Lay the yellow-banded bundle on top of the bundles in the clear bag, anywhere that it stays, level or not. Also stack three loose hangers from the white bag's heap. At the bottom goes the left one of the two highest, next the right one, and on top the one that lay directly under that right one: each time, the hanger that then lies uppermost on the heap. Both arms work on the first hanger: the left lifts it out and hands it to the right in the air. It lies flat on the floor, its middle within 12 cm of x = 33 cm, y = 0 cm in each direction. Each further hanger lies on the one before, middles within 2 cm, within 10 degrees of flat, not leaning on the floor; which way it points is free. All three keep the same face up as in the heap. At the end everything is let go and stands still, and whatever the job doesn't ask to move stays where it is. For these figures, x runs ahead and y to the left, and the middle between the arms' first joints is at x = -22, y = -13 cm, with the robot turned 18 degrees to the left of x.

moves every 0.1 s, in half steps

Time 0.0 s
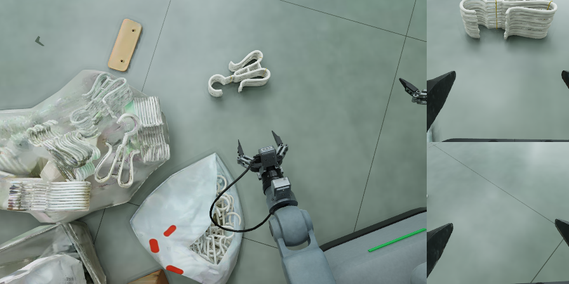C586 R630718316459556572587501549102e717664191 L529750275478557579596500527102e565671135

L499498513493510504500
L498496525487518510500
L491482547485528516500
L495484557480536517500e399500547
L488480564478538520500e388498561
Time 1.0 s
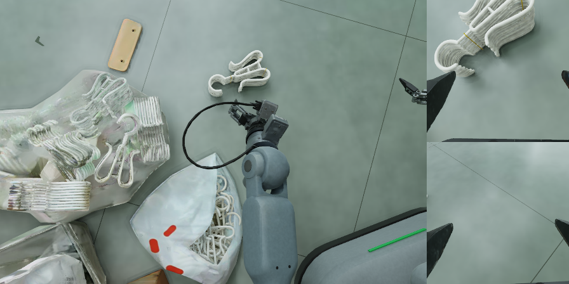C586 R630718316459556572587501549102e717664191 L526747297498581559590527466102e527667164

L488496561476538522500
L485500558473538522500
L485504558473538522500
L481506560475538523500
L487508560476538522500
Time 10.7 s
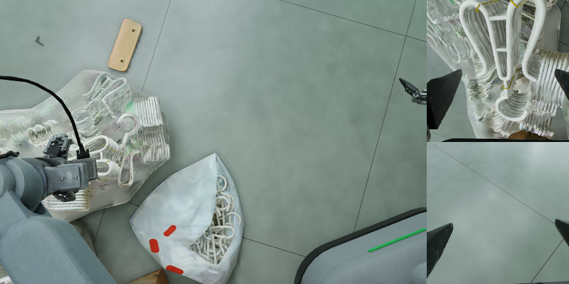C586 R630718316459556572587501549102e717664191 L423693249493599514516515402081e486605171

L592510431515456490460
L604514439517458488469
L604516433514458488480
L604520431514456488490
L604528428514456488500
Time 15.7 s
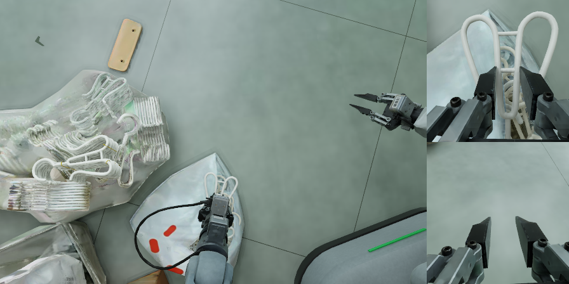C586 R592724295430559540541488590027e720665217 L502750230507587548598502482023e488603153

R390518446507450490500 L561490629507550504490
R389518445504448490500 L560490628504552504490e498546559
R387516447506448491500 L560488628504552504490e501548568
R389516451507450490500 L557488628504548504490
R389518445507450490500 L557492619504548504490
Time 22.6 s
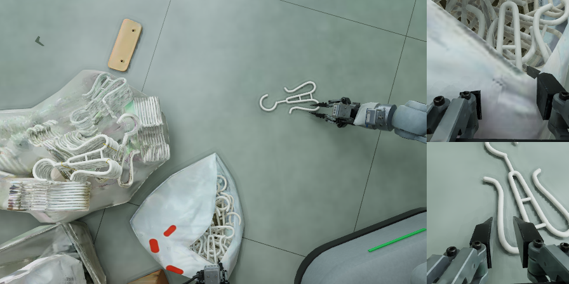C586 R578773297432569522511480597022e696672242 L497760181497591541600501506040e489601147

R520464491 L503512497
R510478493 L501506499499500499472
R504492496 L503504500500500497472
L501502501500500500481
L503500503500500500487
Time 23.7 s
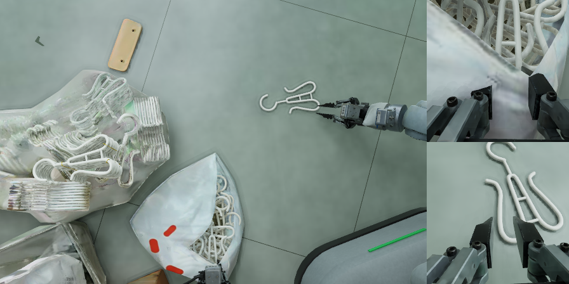C586 R583767296431569522511480597022e704670240 L498758180497592540600500506026e489600147

R562432513497510503500 L512446528500492500490
R575420517496518507500 L531458558503488500490
R589420526494530509500 L557476597504484499490
R595426528492538511500 L567492606501478499490
R595428528490538513500 L580496622504478499490
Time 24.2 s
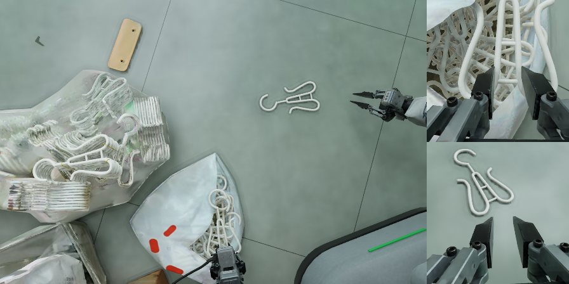C586 R605749302433567534536489593022e723660232 L508752197491592538598501521026e490599146

R599432530492538511500 L581496620504478499490
R597432532493538510500 L580498616503478497490
R594434530490538510500 L580498619503478497490
R572446523493530507500 L575500618503478500490
R555460518497522506500e525476463 L575502618503478500490e517594563
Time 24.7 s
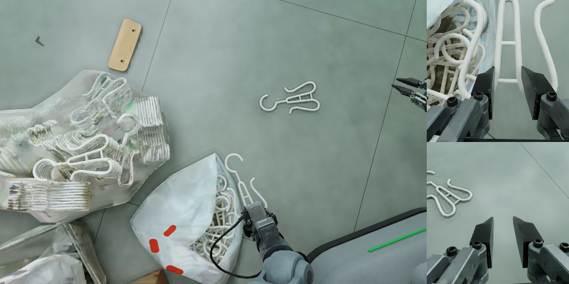C586 R626735309441565548562499578022e736650222 L525753221483592536592501539026e488615161

R527480507499510504500e510490476 L575504618504478499490e525598563
R511494503 L572510612503476497490
L568514611501476499490
L565512614501476501490
L564514615501476501490
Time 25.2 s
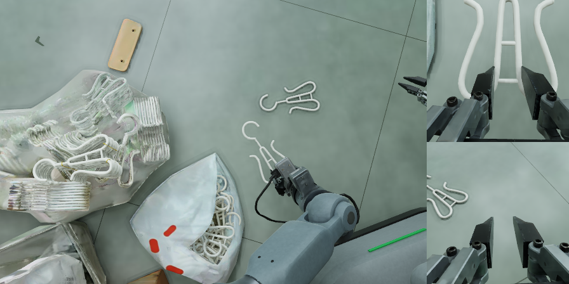C586 R630733310442564550565500576022e738649219 L544756249477592532582500557026e498639181

L564518615503476500490e575584581
L560520614501474501490e585578577
L561526607500474500490
L561526607500474500490
L555526607500474503490
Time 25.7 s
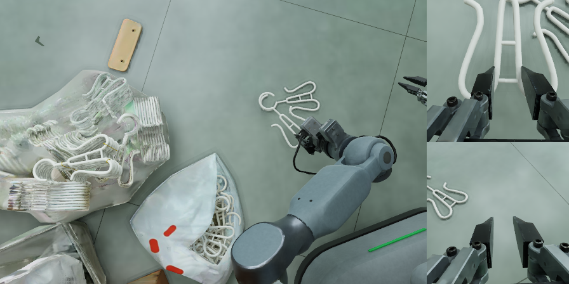C586 R629732310442564550565500576022e738649219 L565761280470592527567500574026e522658205

L553524607500474503490
L550526601499474501490
L526538567500482503490
L506548537500490503490
L487538504497494503490
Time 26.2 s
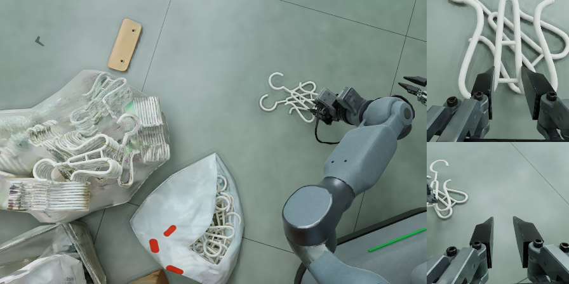C586 R629732310442564550565500576022e738649219 L576769298467591524556499583026e544663220

L490516496
L496502499
hold
hold
L501514499501494499490
L504526499501490499490
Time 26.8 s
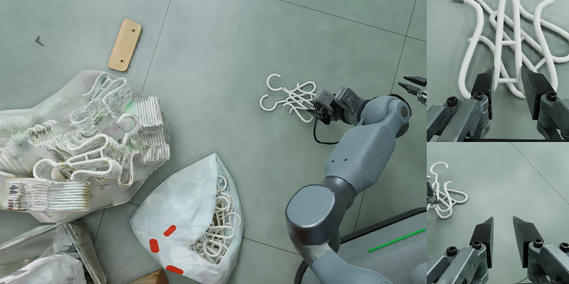C586 R629732310442564550565500576022e738649219 L575772298466591523553499585026e547664220

L501530496500492500490
L499526496
L494514497
L499504499
hold
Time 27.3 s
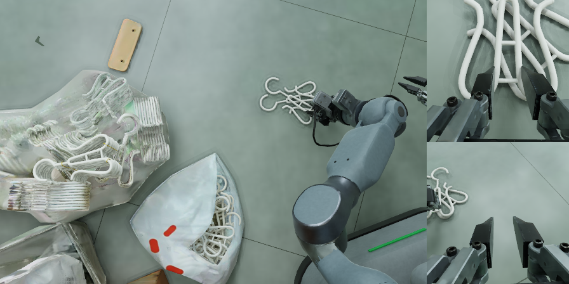C586 R629732310442564550565500576022e738649219 L575776298465591522551499586026e550665220

hold
hold
hold
L500500500500500500514
L500500500500500500509
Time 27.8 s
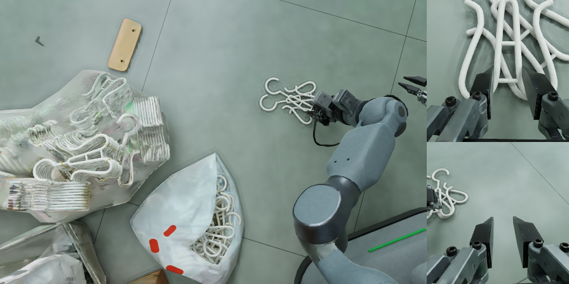C586 R629732310442564550565500576022e738649219 L576776298465591522551499586031e550665220

L500500500500500500506
hold
L500472497
L500446494
L476440473504506501505
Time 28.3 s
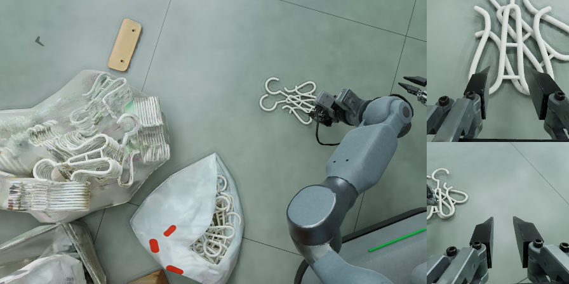C586 R629732310442564550565500576022e738649219 L575771296465591520551500586035e547664220

L453450446503514503505
L432466412500518506500
L435468403501520504500
L436472396500520506500
L433470396500520506500
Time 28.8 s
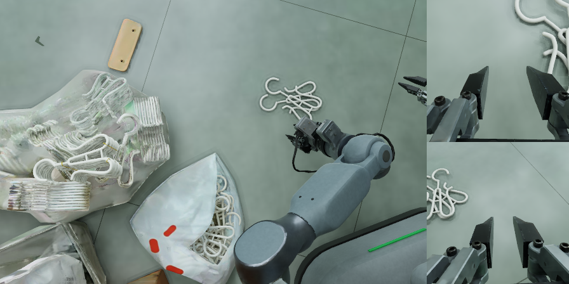C586 R629732310442564550565500576022e738649219 L556760275463589528563501578039e519657202

L435472395500520503500
L431474394499520504500
L431478394499520504500
L432482395499520504500
L428486391499518504500
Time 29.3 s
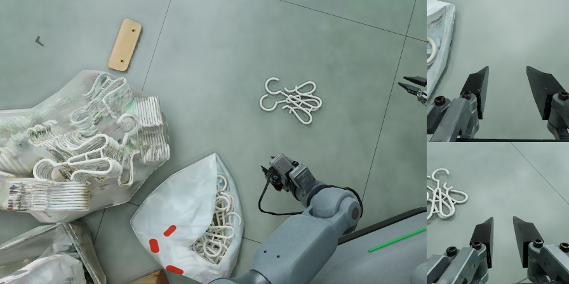C586 R629732310442564550565500576022e738649219 L536754251465587535575504566039e500642180

L429490389499516504500e456432399
L425494388499514504500e465430402
L426496389499514504500
L422498391497514506500
L423504387497512506500
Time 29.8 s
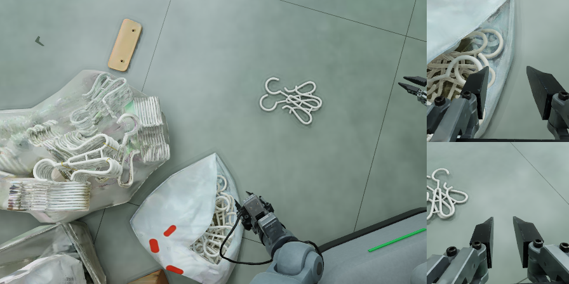C586 R629732310442564550565500576022e738649219 L517752226466585541583506556039e491623159

L421506387499512504500
L418510384497512506500
L415508387497512506500
L421508392497512506500
L434506410497508506500
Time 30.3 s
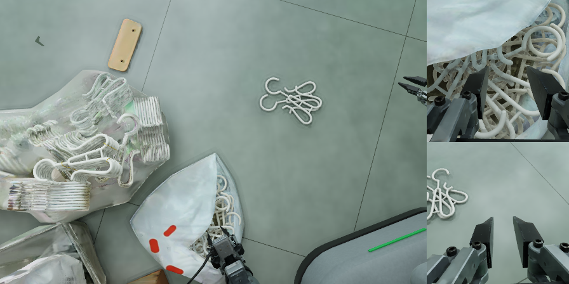C586 R629732310442564550565500576022e738649219 L498753202468583545588509547039e490608149

L449506429496506504500
L475504462
L488502480
L500500494
L501500496
L501500496
L500500494
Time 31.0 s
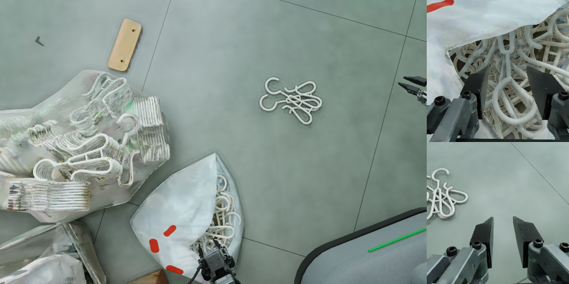C586 R629732310442564550565500576022e738649219 L493754195467583545589511545039e490606147

L500500494
hold
hold
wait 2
L486508528497496492500
L470516557491492483500
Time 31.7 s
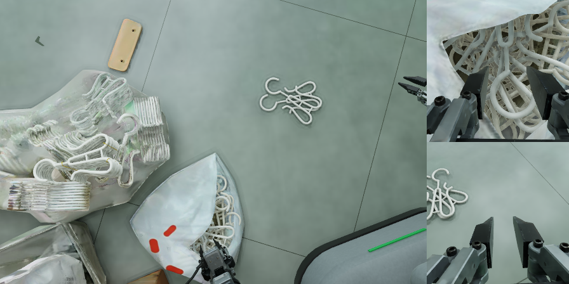C586 R629732310442564550565500576022e738649219 L494755194470586542589509545039e490605147

L445512591494492483500
L439512597494490483500
L457522567497492489500
L475526546501498496500
L492524511
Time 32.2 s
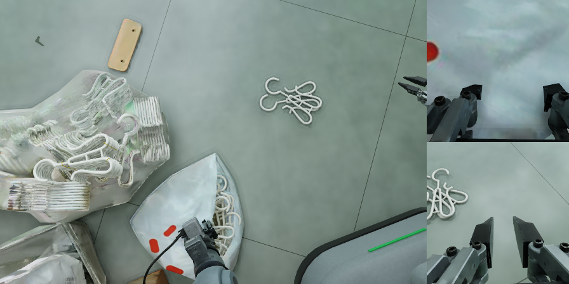C586 R629732310442564550565500576022e738649219 L484761210480591535586500550039e489608150

L494512509
L499504507500498500473
L502502507500498500473
L499500507500500500481
L502500507501500499491
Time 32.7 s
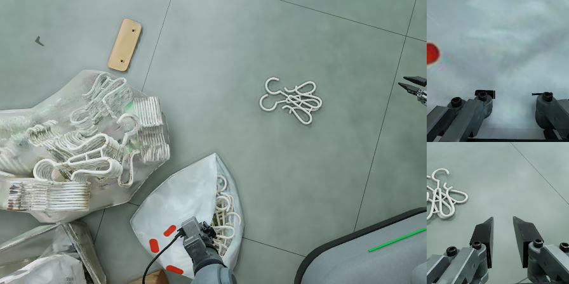C586 R629732310442564550565500576022e738649219 L484763210479592534586501551022e489609151

L502500507501500499491
L502500507501500499491
L500500506
L500500506
hold
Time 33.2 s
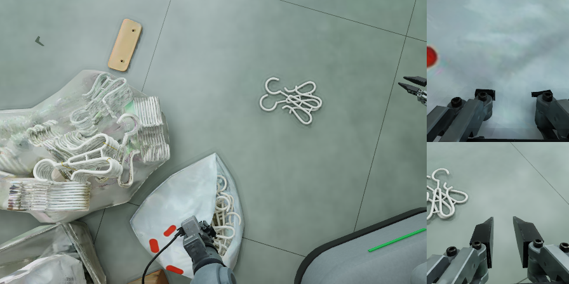C586 R629732310442564550565500576022e738649219 L484762211480591535586500551022e489609151

hold
hold
hold
L501474501
L501448501
L517444525500514503490
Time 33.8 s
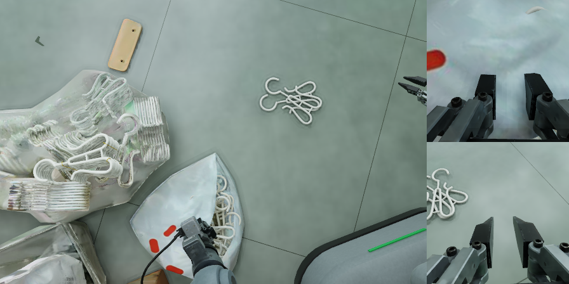C586 R629732310442564550565500576022e738649219 L484757211480592535587500549022e489606150

L540458547501526501490
L566478578503540500490
L572492589501548501490
L585498602501550499490
L585498602501552499490
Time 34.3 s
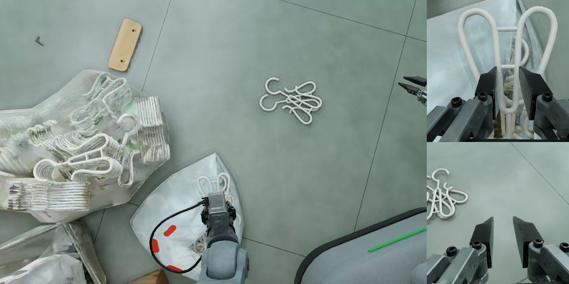C586 R629732310442564550565500576022e738649219 L503754231496592540599500511022e489609154

L578498601503552500490
L576500599503550500490
L575504598501550501490
L576504599501552501490e509554559
L575508598500552500490e512556568
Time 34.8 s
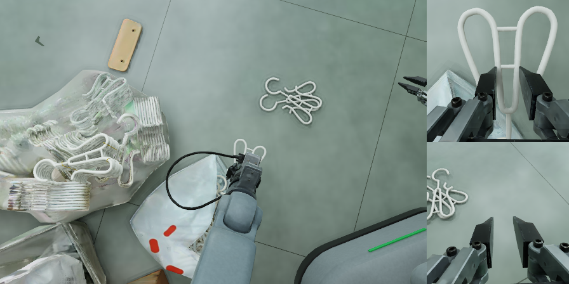C586 R629732310442564550565500576022e738649219 L525755256516592537593500462022e490621169

L572510598501548499490
L571510599501550501490
L571514597500552503490
L571518597501550501490
L568518597501550501490
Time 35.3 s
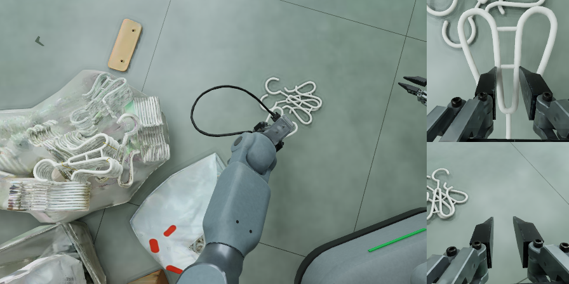C586 R629732310442564550565500576022e738649219 L547758280532591526565499424022e497632195

L565522594500550503490
L565522597500550503490
L562522594500550503490
L555524593501548504490e606528614
L529538565501530504490e595534578
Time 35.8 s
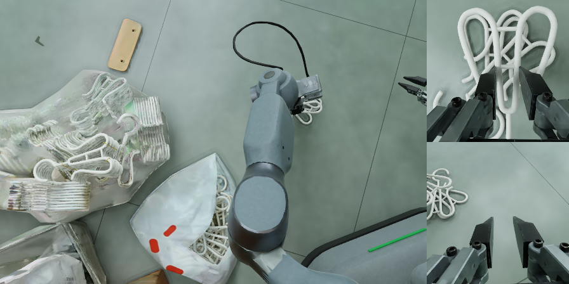C586 R629732310442564550565500576022e738649219 L568762303541591510524500403022e517638226

L508552538500512503490
L487544504
L489520497
L490504496
L496504496
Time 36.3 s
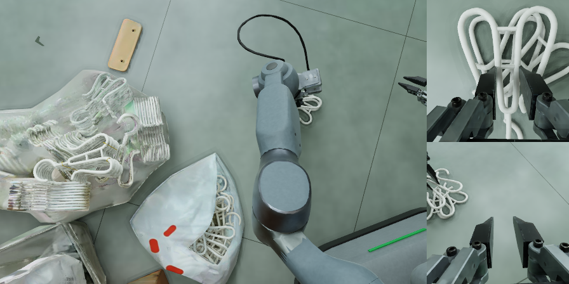C586 R629732310442564550565500576022e738649219 L568768306540591508521500402022e526642231

L497504497
L496504496
L499502496
hold
hold
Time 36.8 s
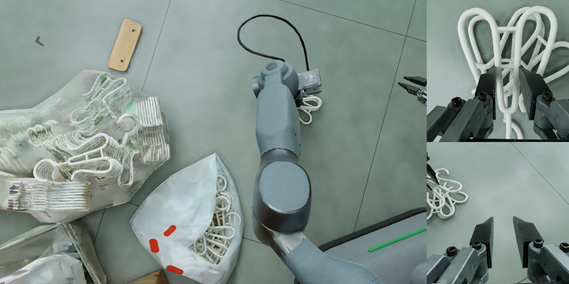C586 R629732310442564550565500576022e738649219 L568768306540591508520500402022e526642231

hold
L513514498503502500490
L525526500504502499490
L525530497
L514526500
L500514503
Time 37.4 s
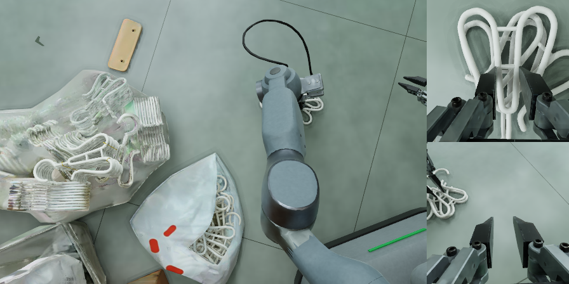C586 R629732310442564550565500576022e738649219 L571774305541591509519501402022e530645231

L500504503
hold
hold
hold
L501498501501500499514
L501500501501500499513
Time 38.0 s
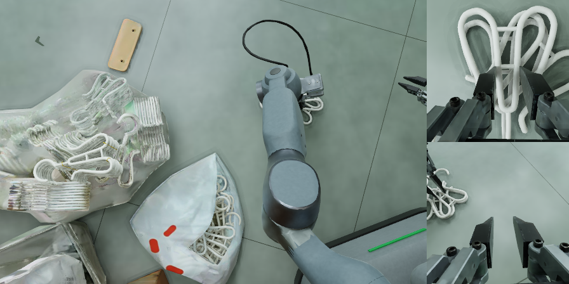C586 R629732310442564550565500576022e738649219 L572774306541591510519502402028e531645232

L500500500500500500510
hold
hold
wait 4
L497480500
L497458500
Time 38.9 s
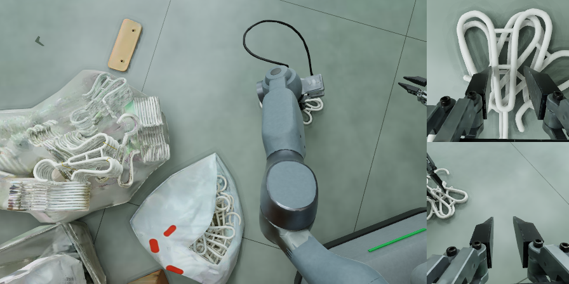C586 R629732310442564550565500576022e738649219 L571772305540591509520501402033e528644231

L489442503
L487436502
L482436499
L476438499
L477444500
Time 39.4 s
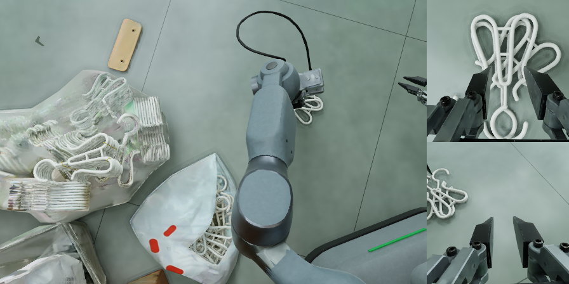C586 R629732310442564550565500576022e738649219 L566758304540591509519501402033e517636227

L480450500
L492470500
L497488503e494502492
hold
hold
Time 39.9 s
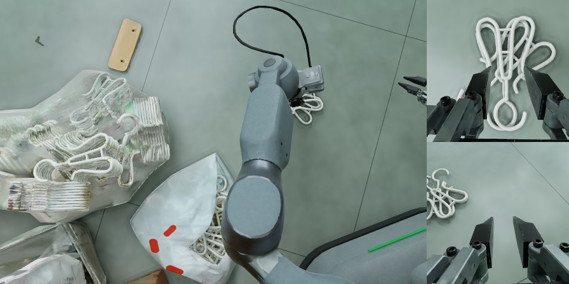C586 R629732310442564550565500576022e738649219 L565752305541591510519502402033e513633225

L496502499
L496502499
L496502499
hold
hold
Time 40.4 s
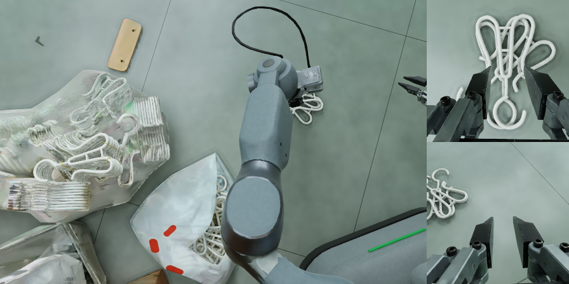C586 R629732310442564550565500576022e738649219 L564753304541591510519502402033e513633225

hold
hold
hold
hold
hold
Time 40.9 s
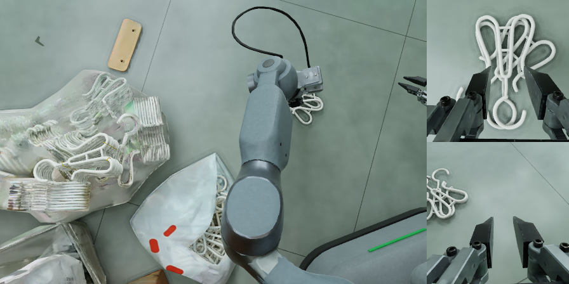C586 R629732310442564550565500576022e738649219 L564753304541591510519502402033e513633225

hold
hold
hold
hold
hold
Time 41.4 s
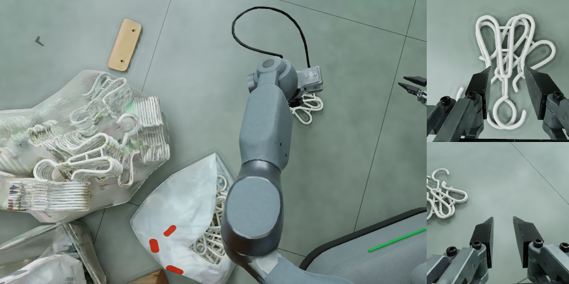C586 R629732310442564550565500576022e738649219 L564753304541591510519502402033e513633225

done
